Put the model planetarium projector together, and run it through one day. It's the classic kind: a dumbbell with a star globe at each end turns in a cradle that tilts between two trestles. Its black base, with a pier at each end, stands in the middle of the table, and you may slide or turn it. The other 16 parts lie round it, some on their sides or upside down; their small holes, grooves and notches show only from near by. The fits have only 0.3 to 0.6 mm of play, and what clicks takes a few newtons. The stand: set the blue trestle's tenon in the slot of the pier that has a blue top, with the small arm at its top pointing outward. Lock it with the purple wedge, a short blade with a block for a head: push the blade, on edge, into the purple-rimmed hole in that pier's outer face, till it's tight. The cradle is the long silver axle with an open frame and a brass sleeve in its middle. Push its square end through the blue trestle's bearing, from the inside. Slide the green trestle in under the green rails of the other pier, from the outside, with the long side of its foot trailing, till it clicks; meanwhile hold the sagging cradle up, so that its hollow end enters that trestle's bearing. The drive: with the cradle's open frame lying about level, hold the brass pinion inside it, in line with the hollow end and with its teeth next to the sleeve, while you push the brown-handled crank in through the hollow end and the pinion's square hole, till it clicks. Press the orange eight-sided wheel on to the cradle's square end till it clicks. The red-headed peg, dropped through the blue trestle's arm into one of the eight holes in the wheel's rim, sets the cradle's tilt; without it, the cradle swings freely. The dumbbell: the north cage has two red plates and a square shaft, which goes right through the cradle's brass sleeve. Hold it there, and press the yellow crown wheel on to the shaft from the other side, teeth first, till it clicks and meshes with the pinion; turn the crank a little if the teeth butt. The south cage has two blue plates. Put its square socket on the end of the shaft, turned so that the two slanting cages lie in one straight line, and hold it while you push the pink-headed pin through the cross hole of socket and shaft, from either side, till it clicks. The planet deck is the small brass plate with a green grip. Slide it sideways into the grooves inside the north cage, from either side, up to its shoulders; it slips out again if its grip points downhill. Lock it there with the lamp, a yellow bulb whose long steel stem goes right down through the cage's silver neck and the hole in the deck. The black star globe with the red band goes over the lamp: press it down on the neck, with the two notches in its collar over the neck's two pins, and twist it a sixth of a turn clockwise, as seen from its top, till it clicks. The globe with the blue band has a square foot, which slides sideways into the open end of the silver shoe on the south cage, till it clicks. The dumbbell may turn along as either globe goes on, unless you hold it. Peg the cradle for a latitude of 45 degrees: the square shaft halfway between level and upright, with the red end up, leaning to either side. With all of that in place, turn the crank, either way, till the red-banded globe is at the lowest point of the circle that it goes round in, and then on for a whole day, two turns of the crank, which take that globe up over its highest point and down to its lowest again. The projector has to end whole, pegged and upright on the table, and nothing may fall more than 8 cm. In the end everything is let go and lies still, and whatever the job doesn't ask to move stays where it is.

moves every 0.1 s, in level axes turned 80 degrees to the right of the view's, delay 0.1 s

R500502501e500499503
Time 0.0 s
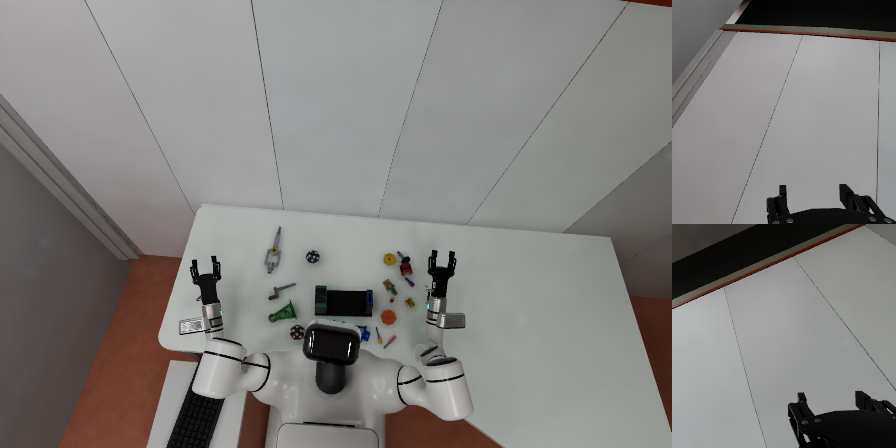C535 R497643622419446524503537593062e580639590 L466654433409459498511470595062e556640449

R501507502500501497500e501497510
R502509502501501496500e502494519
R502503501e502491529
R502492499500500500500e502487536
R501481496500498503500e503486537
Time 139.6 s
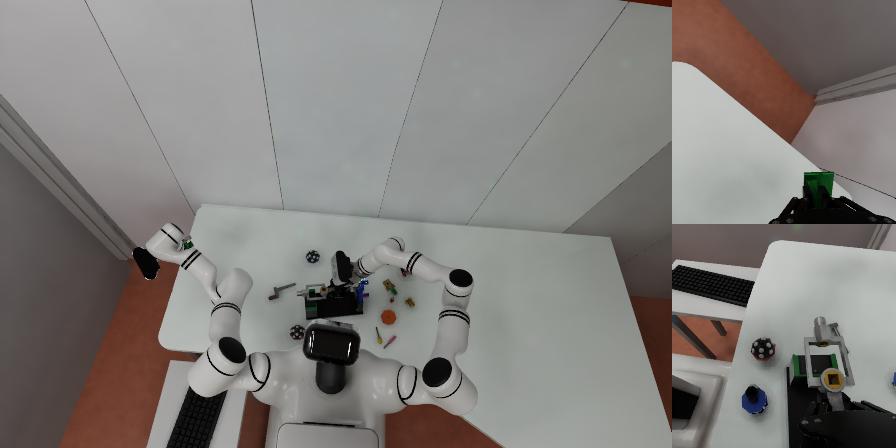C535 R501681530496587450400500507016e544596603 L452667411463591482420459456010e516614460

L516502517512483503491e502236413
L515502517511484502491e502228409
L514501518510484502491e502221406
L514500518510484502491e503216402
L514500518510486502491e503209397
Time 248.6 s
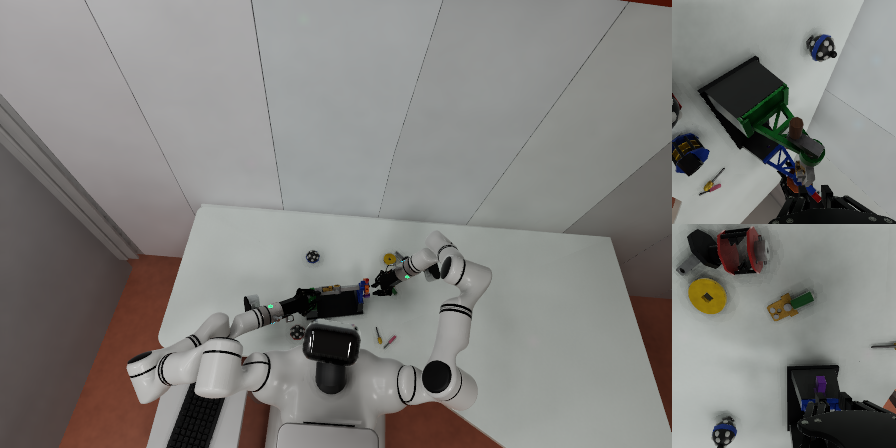C535 R503689569497586450600499493020e541580601 L508670521470536588429429505019e558615408

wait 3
R500509496501499500500
R500517493
R501518490
R501513493
R500509493
R499508494
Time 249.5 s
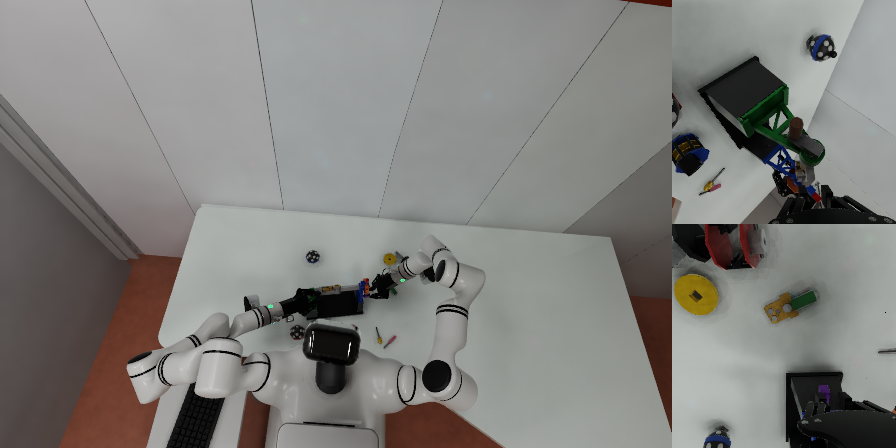C535 R504696567498587451600499494020e540585599 L508670521470536588429429505019e558615408

R498507494
R499506494
R500506494
R499506495
R499506495
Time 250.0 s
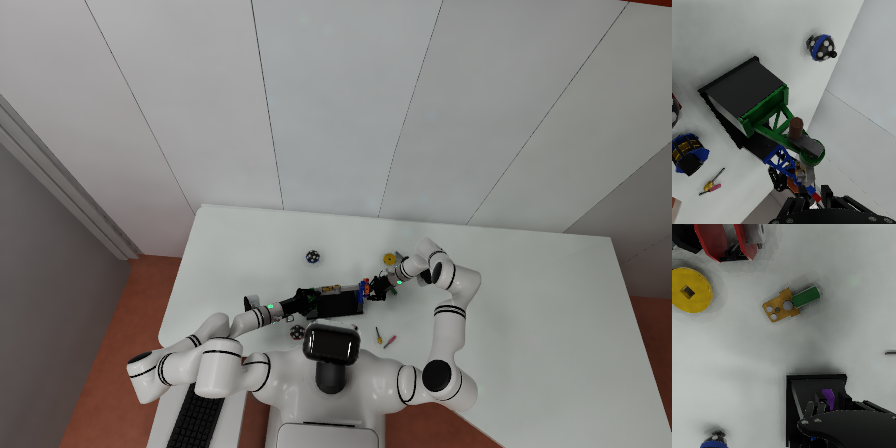C535 R503700565498587451600499495020e540587598 L508670521470536588429429505019e558615408

R499503495
R499501497499501500480
R498500498500501501480
R500500499500500500490
R500500499500499500490
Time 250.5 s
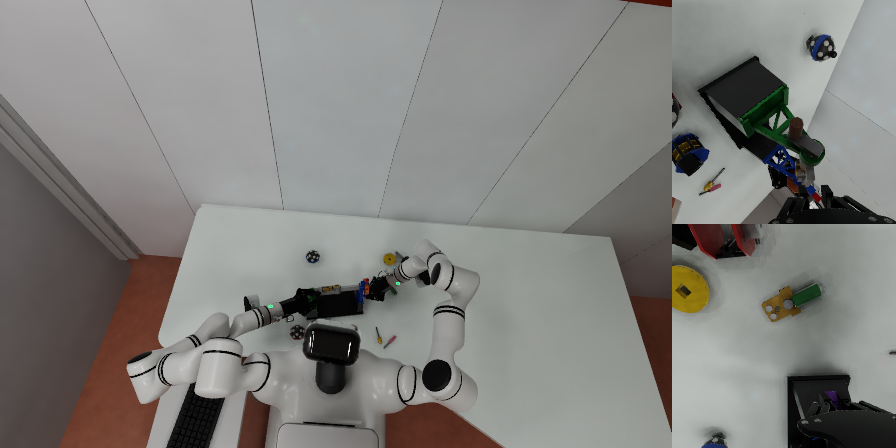C535 R503701564497587451600499494011e540589598 L508670521470536588429429505019e558615408

R500500499499500500490
hold
Re498498496
Re498498496
hold
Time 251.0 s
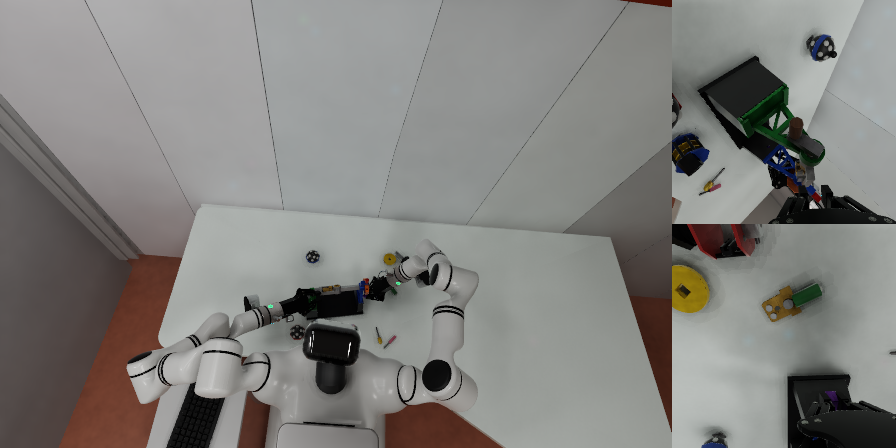C535 R503701564497587450600499494011e540589597 L508670521470536588429429505019e558615408

hold
hold
hold
R500499499502500500490
R500499499504500500490
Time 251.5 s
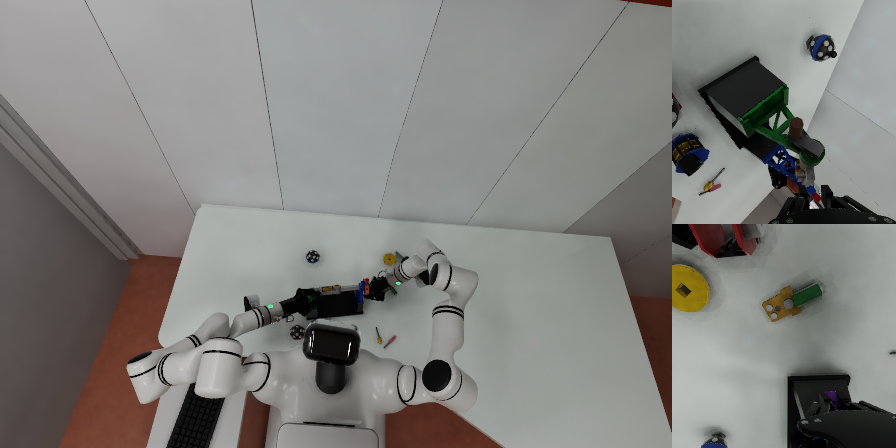C535 R503700564497587451600500494011e539588597 L508670521470536588429429505019e558615408

R500499498
R500499499
R500500499
R500500498
R500499497
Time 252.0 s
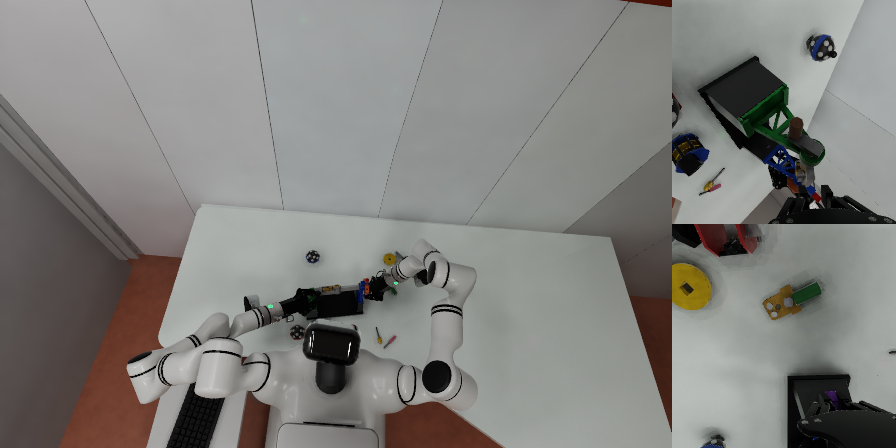C535 R503700563497588453600500494011e538586595 L508670521470536588429429505019e558615408

R500499496
R500499495
R500498494
R500498495
R500498495
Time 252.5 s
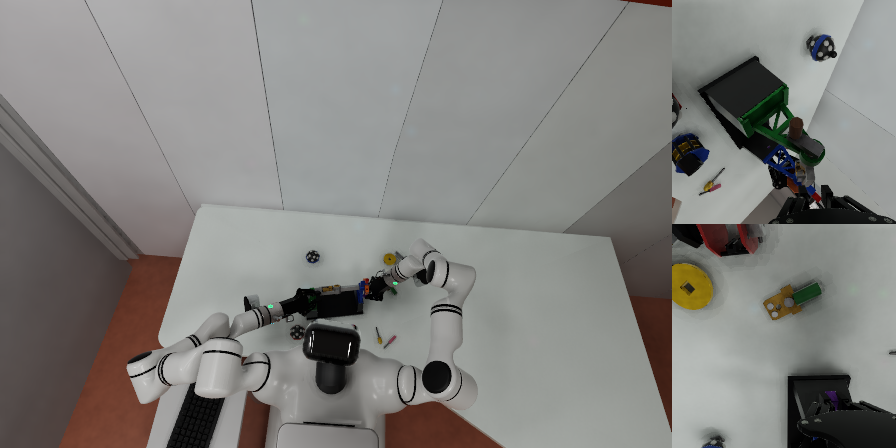C535 R503700563497589454600500494011e538585595 L508670521470536588429429505019e558614408

R500498495
R500498495
R500498495
R500498495
R500498495
R500498495
R500498495
R500498495
R500499497 L499493500498502507537
R501500499500500500490 L499487499495505514537
R501500499500499500514 L498485499494506517524
R500500499500499500510 L498487498494505517506
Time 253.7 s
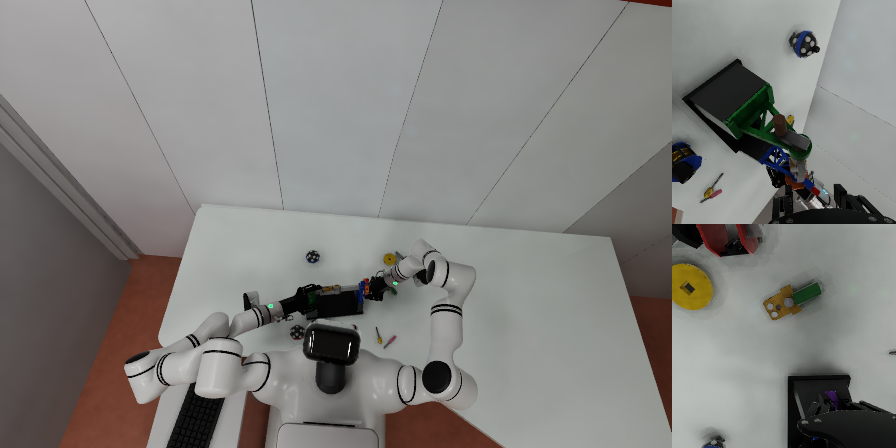C535 R503700563497589454600500494013e538584595 L507666521469536588442419513054e558613407

R500492501499500500507 L498487499494505517500
R499484504 L498488498493506517500
R497480510500499504500 L497488498493506517500
R496479515501496508500 L497487499494506517500
R495487519502494511538 L497488499494506517500
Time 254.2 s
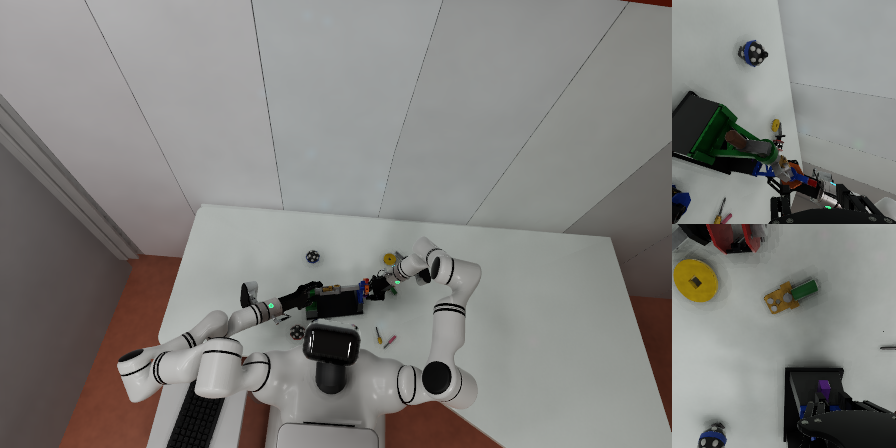C535 R504694565496588453600504498021e540579598 L506659521468536588472408527055e557609404

R494494519502492514538 L497489498494506516500
R497500519503492515524 L496489498493506516500
R497502521504492515506 L496490498493506517500
R497502522504493514500 L496491499493506517500
R497503523504493514500 L495492498494505517500
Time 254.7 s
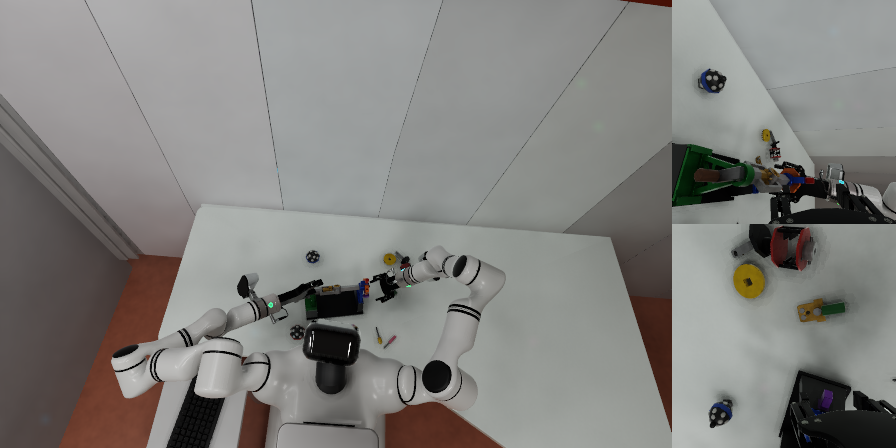C535 R502693572479587455593531517057e546575609 L504654520466536587504408540055e555605403

R498504524505493513500 L495493498494506517500
R499505525506493513500e518505521 L495494497493506516500
R499505525506493513500 L495494498493506516500
R499505525506494513500 L494495498493506517500
R500506527507493513500 L493495498493506517500
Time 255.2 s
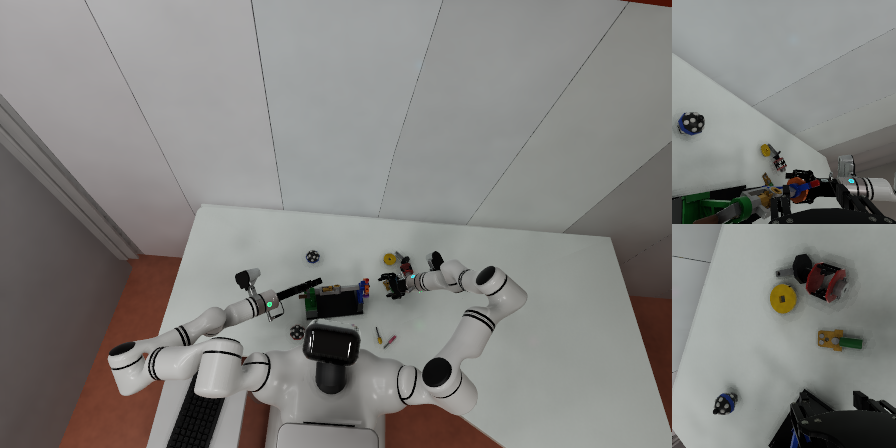C535 R499694582463583458577552537057e556578621 L501652518464536586535420549055e554602402

R502507528507493512500 L494495498493506517500
R502507527508494512500 L494496498493506516500
R502507527508494512500 L495497498493506516500
R503508526508494512500 L495497498493506517500
R503509527509494512500 L495497497493506516500
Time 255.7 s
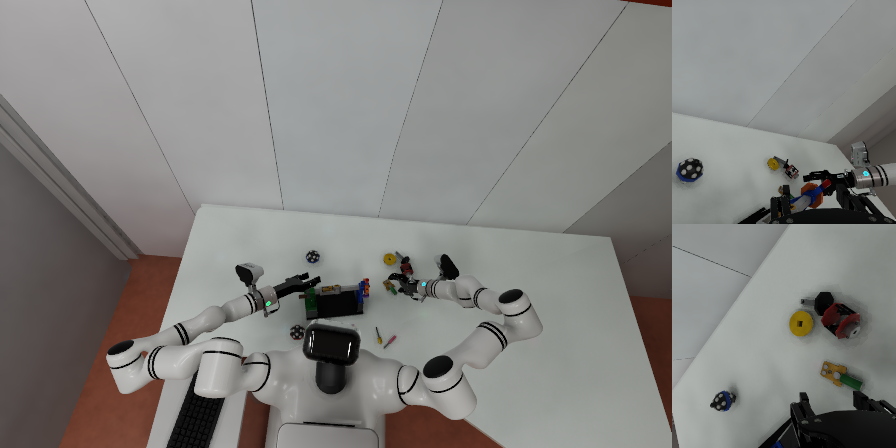C535 R497695593448577462554563555057e570587630 L498650517462536585563442552055e554602402

R505509525509494511500e522516507 L495498497493506516500
R505509523509494510500e520516505 L495499498493506516500
R501506519508496510500 L497500498493506515500e498498500
R503507518510494511500 L497499498492506516500e498497499
R505510517510494510500 L496500498493505514500
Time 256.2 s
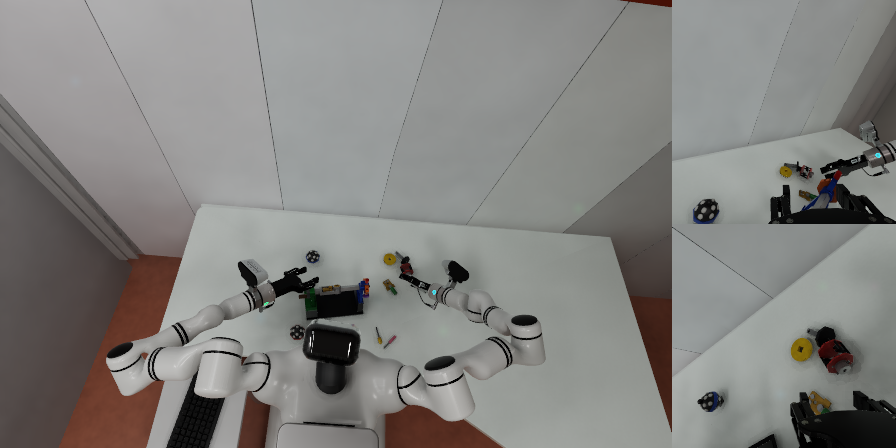C535 R496696604436570469531561573057e583597633 L496649516461537585581470550055e555602402

R505509516510494510500 L497499500492506517500
R504508512510495511500 L498501500493506516500
R504509511511495510500e516519495 L499500500492507517500e503503501
R501512506509496508500e505516493 L501500500494504513500e496493498
R493509503505499506500 L504498501494505512500
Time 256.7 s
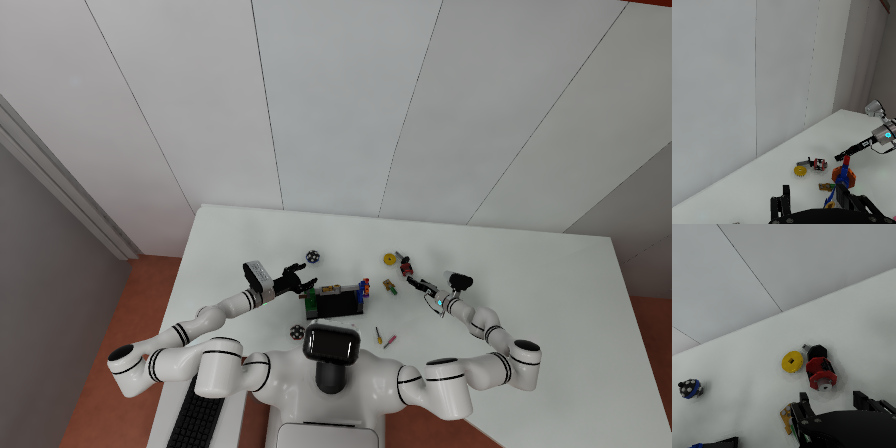C535 R496699611425562475510548587057e592607631 L495649516459537584590502543055e554602402

R493509499503498504500 L504496501495504510500
R497506498 L504496502495504510500
R500503498 L505496503495504510500
R501502497 L505495503496503509500
R501502498 L504495502497502506500e482482502
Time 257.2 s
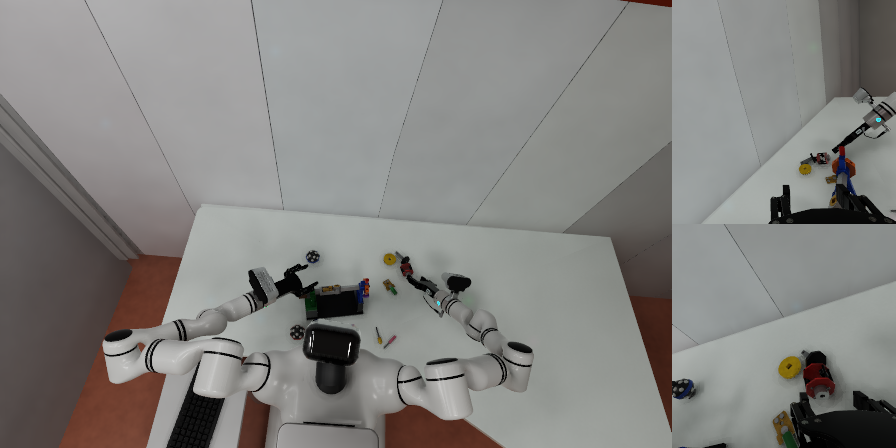C535 R493701611423559476507546589057e592611629 L498648516459536584591522535055e547594402

R502502499 L504498502495503510500
R502502500 L505500502492505515500
L504500501496503508500
hold
hold
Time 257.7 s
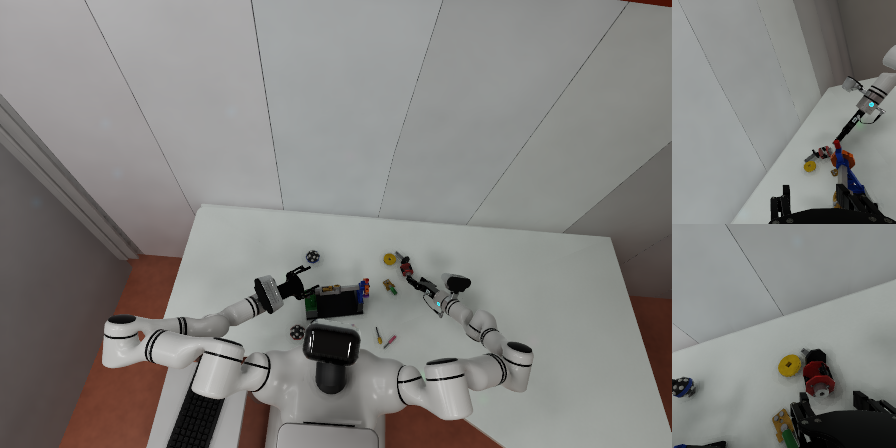C535 R494702611423560475507546589057e591611629 L500648517458536583588538528055e542590403

hold
hold
R492506497
R485510495
R484509491
R488506493
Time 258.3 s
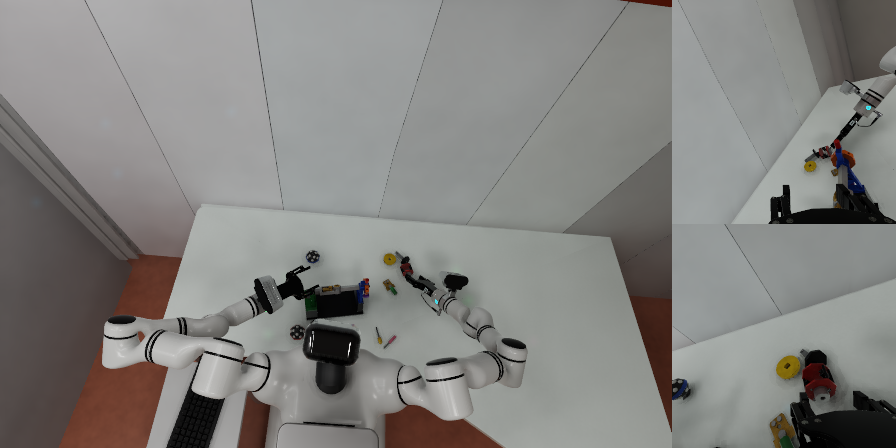C535 R489705610423560476507545589057e587613627 L500648517458536583588538528055e542590403

R491506495
R493506496
R494505496
R494504496
R495504496
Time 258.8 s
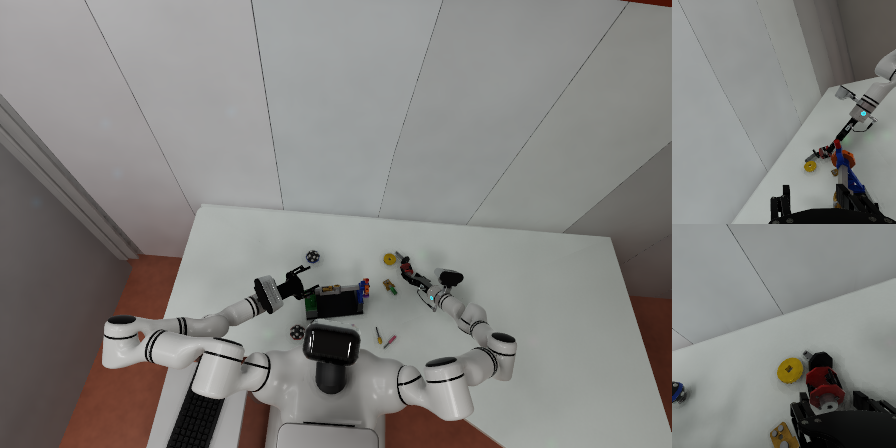C535 R486707609423560476507545589057e583616624 L500648517458536583588538528055e542590403

R495504496
R495504497
R496502497
R499501498500500501460
R500501499500500501460
